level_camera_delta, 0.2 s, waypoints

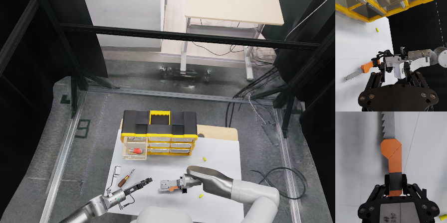R 106 1294 236, -14 99 6, -11 -8 99, 21. L -74 1147 234, 83 25 51, 38 -91 -16, 34. Camera 1346, 2 87 49, 100 -2 0

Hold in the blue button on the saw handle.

R499488504502500501479 L500500500500500500501
